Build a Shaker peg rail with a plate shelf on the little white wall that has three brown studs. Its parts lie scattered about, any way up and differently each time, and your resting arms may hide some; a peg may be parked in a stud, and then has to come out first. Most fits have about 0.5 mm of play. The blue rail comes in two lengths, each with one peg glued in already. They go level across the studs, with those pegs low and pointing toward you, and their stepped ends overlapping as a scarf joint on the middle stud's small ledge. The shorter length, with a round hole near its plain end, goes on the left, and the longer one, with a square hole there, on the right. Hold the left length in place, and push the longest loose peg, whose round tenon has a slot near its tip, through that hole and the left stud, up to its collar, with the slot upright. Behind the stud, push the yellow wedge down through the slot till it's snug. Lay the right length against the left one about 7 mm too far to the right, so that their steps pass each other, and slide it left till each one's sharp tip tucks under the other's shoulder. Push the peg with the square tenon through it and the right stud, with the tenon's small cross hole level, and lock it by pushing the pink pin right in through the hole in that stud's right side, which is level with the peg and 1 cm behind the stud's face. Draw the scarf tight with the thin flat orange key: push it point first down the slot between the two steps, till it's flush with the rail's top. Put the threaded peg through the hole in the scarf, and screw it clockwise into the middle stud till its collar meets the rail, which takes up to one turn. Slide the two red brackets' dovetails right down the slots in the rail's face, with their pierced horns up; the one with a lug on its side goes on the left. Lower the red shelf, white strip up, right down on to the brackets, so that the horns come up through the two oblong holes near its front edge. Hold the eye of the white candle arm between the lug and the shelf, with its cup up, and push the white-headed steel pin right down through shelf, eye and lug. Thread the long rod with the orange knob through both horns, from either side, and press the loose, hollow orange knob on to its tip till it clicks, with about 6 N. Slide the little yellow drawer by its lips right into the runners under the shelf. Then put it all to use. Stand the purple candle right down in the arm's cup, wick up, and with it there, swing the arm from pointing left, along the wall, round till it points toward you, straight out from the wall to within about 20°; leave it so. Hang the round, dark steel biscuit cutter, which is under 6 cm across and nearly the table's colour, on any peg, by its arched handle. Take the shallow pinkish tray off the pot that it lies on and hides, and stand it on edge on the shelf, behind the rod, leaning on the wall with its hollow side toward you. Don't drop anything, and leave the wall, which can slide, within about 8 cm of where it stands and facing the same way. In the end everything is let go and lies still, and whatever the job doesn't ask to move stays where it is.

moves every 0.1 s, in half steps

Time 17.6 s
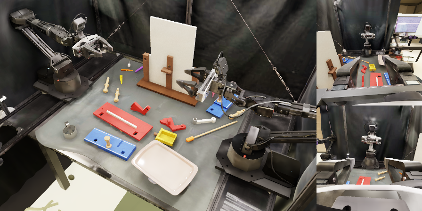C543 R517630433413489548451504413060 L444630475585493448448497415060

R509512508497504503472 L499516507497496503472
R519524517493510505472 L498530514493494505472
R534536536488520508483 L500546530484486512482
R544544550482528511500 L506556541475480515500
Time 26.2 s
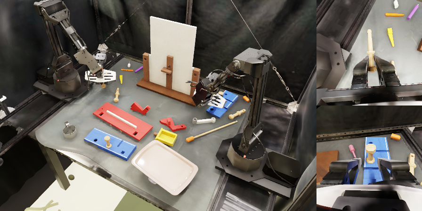C543 R572698481556548568422502563032 L425701516499579561600503499013

L510494495
L510494495
L510494495
L510494495
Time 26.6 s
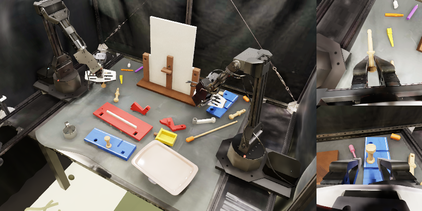C543 R572698481556548568422502563032 L426701516499579561600502499013

L508496497
L504498498
hold
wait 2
R503504503
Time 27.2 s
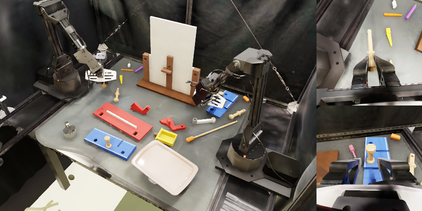C543 R572698481556548568422502563032 L426700516500580560600501498013

R506508508
R506510508
R508512510
R506512511
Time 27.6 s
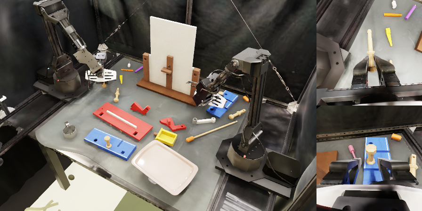C543 R573699482556548568422502563032 L426700516500580560600501498013

R506512511
R506512511
R506514511
R505514510
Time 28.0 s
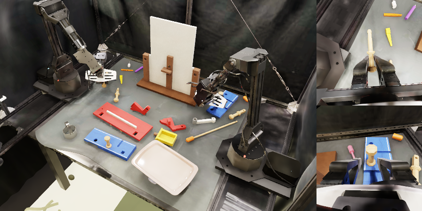C543 R574701484556548568422502563032 L426700516500580560600501498013

R506514508
R508514510
R508512510
R505510507
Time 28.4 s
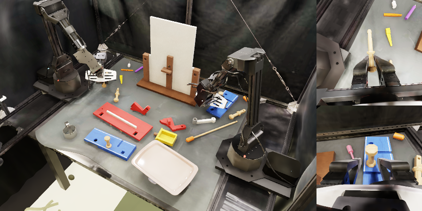C543 R575703485556548568422502563032 L426700516500580560600501498013

R503508506
R502506504
R504506504
R503506503
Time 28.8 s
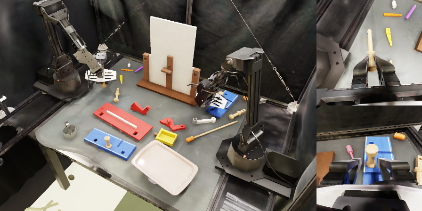C543 R576704486556548568422502562032 L426700516500580560600501498013

R503506503
R500506503
R503504503
hold
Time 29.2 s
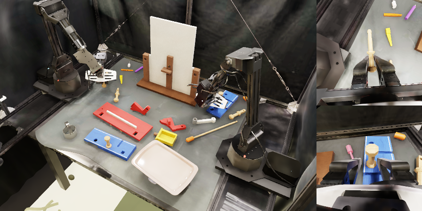C543 R576704486555548568422502562032 L426700516500580560600501498013

hold
hold
R500502500501500499468
R500502500501500499468
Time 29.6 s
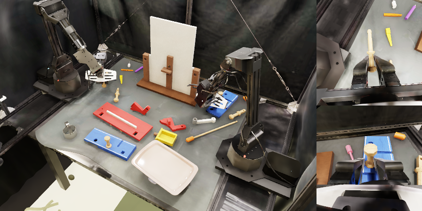C543 R576704486556548568422502563016 L426700516500580560600501498013

R500500500501500499482
R500500500500500500488
R500500500500500500487
R500500500500500500487
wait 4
R500488500
R501476499499500499490
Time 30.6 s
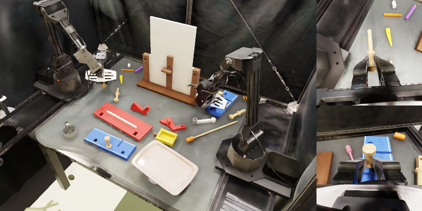C543 R576704486556548567422503563013 L426700516500580560600501498013

R499458499
R497446500
R493440496504494504490
R485440492505486507490
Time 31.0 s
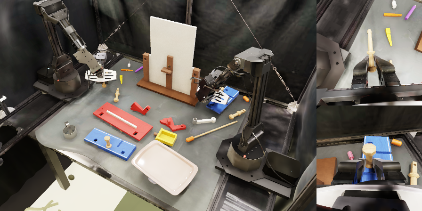C543 R576696486555548568421502562013 L426700516500580560600501498013

R479434478508476510490
R476426470509468511490
R474418463512460511490
R474416460515456508490
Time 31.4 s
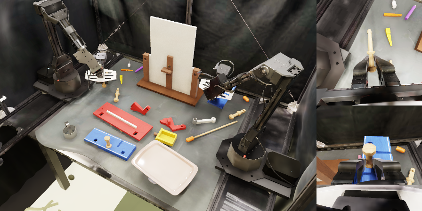C543 R572682481538547580412492547013 L426700516500580560600501498013

R474418455519450503490
R472422450520446499490
R470424446525440487490
R467426446531434477490
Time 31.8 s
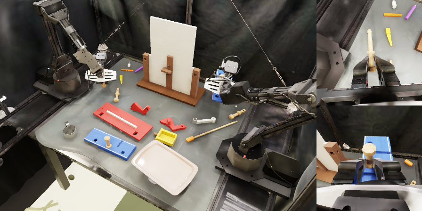C543 R568667473511533594402490515013 L426700516500580560600501498013

R461428451539434460490
R457432456544436448490
R446436467546444434490
R442442478546452425490
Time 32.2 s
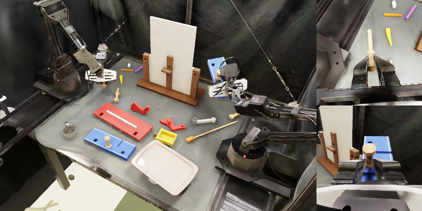C543 R561654466483508598404522482013 L426700516500580560600501498013

R431448487545460420490
R426450493545464420490
R415442493546468428490
R409430496549472437490
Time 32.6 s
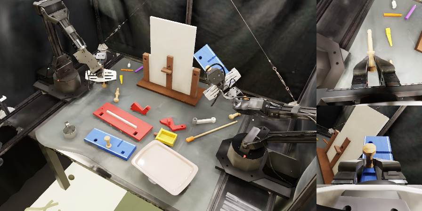C543 R549644464464493593429567478013 L426700516500580560600501498013

R397418507547478448490
R389414519543484455490
R383436534533490463490
R382462547524494468490
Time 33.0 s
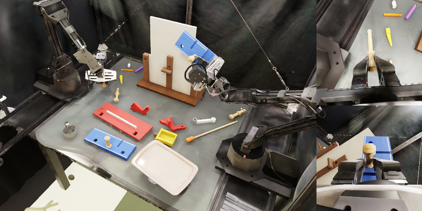C543 R531632468453484587452587491013 L426700516500580560600501498013

R388490555517496469490
R393504559513498471490
R403518560510500474490
R407528561509500475490
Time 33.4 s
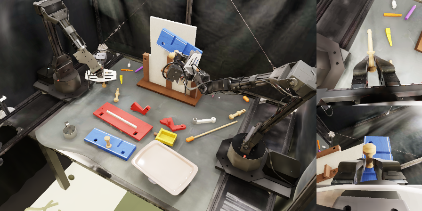C543 R513634478449487585469595496013 L426700516500580560600501498013

R414540560509502475490
R418546558507502477490
R427556558506502478490
R429558557507500480490
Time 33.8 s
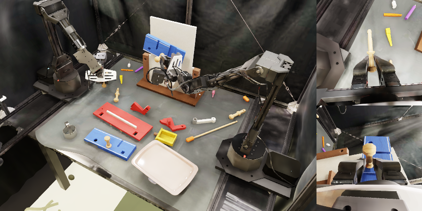C543 R499645488448492585484599499013 L426700516500580560600501498013

R435564554507500480490
R441570554505502480490
R450568546505502483490
R457566542503500484490
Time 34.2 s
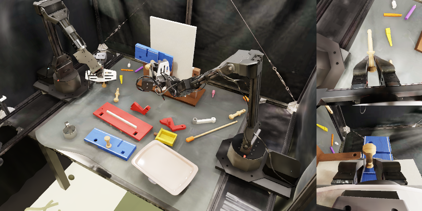C543 R489660496447498585497600500013 L426700516500580560600501498013

R468556536504500487490
R476548532504502490490
R490530532504502493490
R500516533
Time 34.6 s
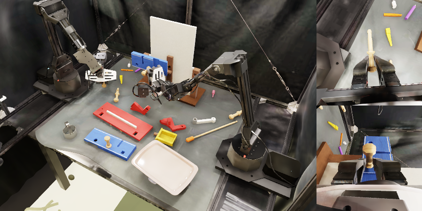C543 R485671501446502584505600500013 L426700516500580560600501498013

R512504535
R516498533
R511490523
R505486512
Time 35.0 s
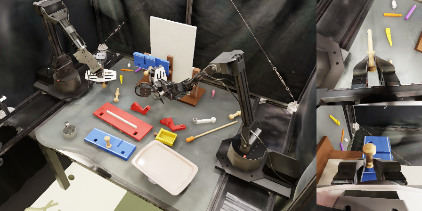C543 R487673505447503585506600500013 L426700516500580560600501498013

R500482506
R499482504
R499482504
R499482504
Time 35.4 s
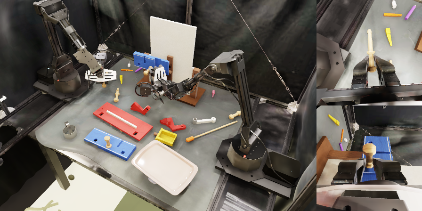C543 R487673505447503585506600501013 L426700516500580560600501498013

R500484503
R500486503
R500488503
R501490501
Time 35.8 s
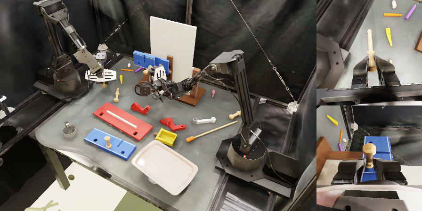C543 R487672505447502585505600501013 L426700516500580560600501498013

R501492501
R501494501
R501494501
R500494500
hold
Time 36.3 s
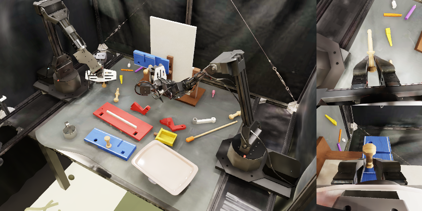C543 R487671506447501585505600502013 L426700516500580560600501498013

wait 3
R504500501
R507500504
R512502505500500497490
R515504508
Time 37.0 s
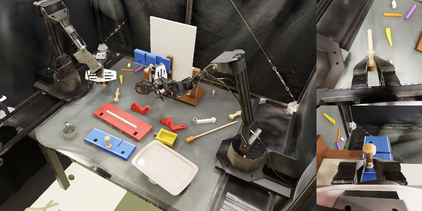C543 R488670507447500585504600502013 L426700516500580560600501498013

R510506504
R507512501
R506512500
R506512500
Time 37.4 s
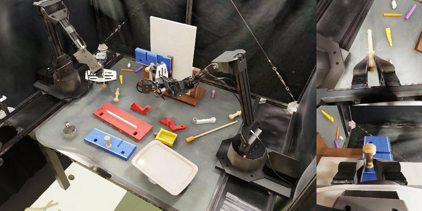C543 R489670508447500585504600503013 L426700516500580560600501498013

R504512501
R504514501
R506514503
R506514505
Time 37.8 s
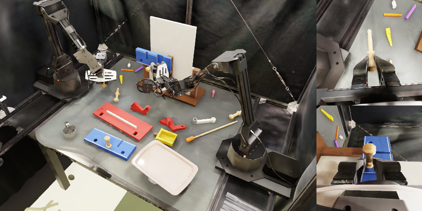C543 R490670509447500585504600503013 L426700516500580560600501498013

R508514510
R508514510
R508516510
R505516510
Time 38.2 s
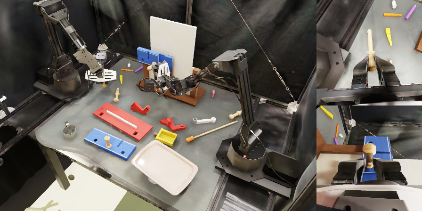C543 R491670510447500585504600503013 L426700516500580560600501498013

R502518507
R499520504
R499520501
R499524501
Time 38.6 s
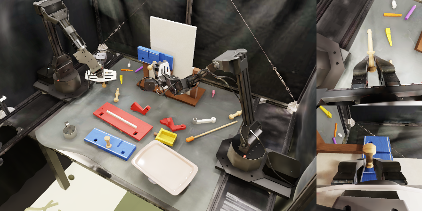C543 R492669511447499585504600503013 L426700516500580560600501498013

R500526503
R502526504
R500526503
R500524503
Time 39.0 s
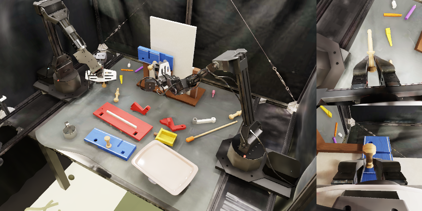C543 R492670512447499585504600503013 L426700516500580560600501498013

R497522500
R499524499
R499524499
R500518500
R500510500
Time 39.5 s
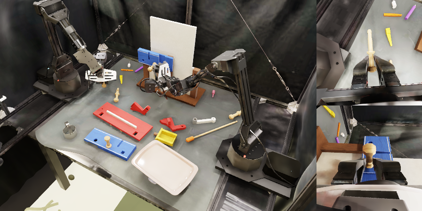C543 R492672512447501585505600502013 L426700516500580560600501498013

R501506501
hold
hold
hold
L508496500500504492490
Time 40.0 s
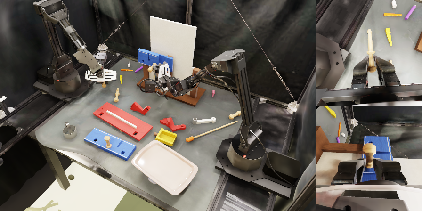C543 R492673512447501585505600502013 L427700516501580560600501498013

L517492496496506483490
L531484493491508468490
L542476489486510455490
L557462487481514440490
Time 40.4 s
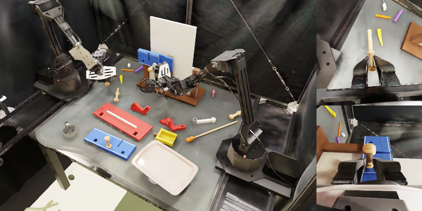C543 R492673512447501585505600502013 L432697515520581555598479495013

L566450484478518432490
L573440479476520425490
L574436478476520422490
L572438468475522421490
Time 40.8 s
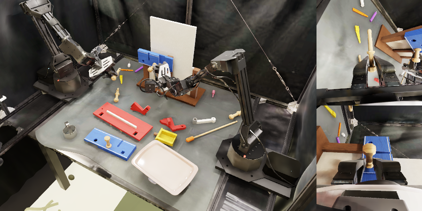C543 R492673512447501585505600502013 L444687512560569540576436495012

L569440460476526422490
L558446439474530431490
L544450424473532438490
L537450426474528442490
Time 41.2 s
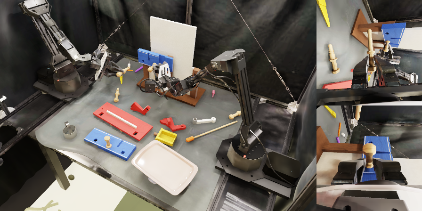C543 R492673512447501585505600502013 L453677504589541519541409506012

L535448434480524442490
L535462461497514449490
L537472480512508454490
L534490493518504465490
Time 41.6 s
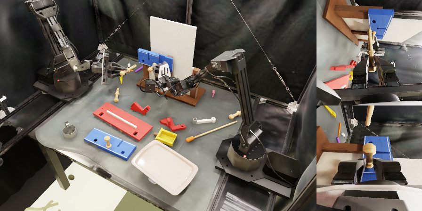C543 R492673512447501585505600502013 L459671498599512512511401509012

L528502501521502473490
L520512507519500482490
L517514508516500488490
L516514512511500494490
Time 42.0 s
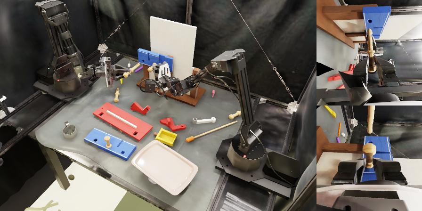C543 R492673512447501585505600502013 L463673498599501512501400498012

L517512520507500495490
L518508527
L517502529
L511500518
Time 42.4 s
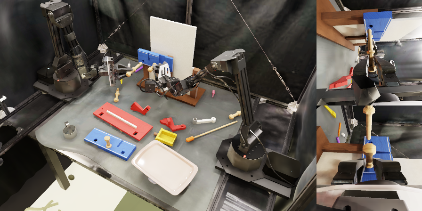C543 R492673512447501585505600502013 L465674503599499512499400496012

L506502508
hold
hold
hold
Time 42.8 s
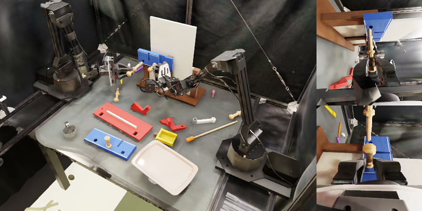C543 R492673512447501585505600502013 L466674503599499511499400496012

hold
hold
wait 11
L501498496501498499490
L501496493503496497490
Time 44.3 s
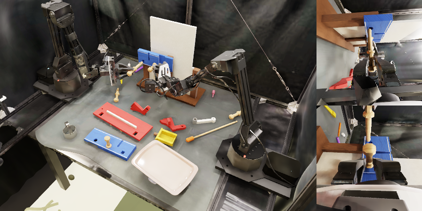C543 R492673512447501585505600502013 L466674504599499513499400496013

L501496493
L500496492
L501498496
L500498494
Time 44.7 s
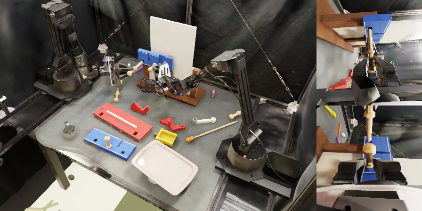C543 R492673512447501585505600502013 L466674503599498515498400496013

L500500494
L498500496
L498500496
hold
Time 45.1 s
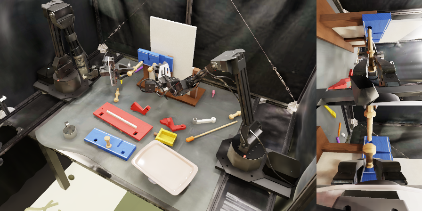C543 R492673512447501585505600502013 L466674503599497514498400495013

hold
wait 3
L502500504
L503498506
L503498508
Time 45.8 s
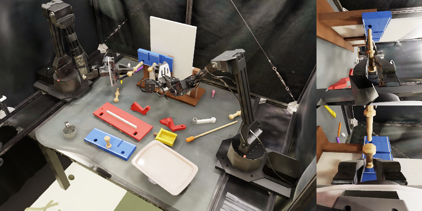C543 R492673512447501585505600502013 L466674502599497513498400495013

L505498510
L505498510
L505496510
L505494510
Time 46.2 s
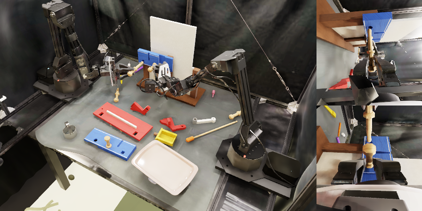C543 R492673512447501585505600502013 L467674503599498513499400494013

L505494510
L505494510
L503494508
L505496510
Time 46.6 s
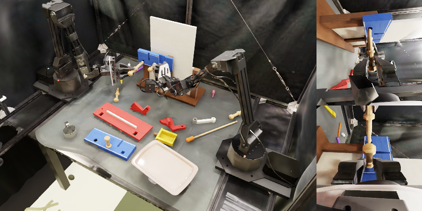C543 R492673512447501585505600502013 L467674504599498513499400494013

L505494510
L506494511
L506494511
L508494515
